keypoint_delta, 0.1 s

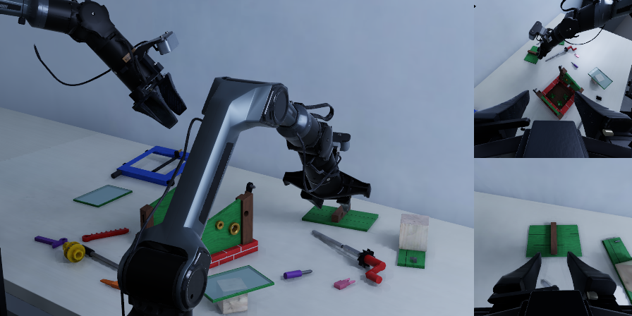R 186 526 1354, 28 77 57, 90 0 -44, 49. L -113 335 1307, 67 74 -7, -10 0 -99, 87. Camera 577, 0 31 95, 100 0 0

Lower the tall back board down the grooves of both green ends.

R502505505496501501505501497 L500500500500500504500500495
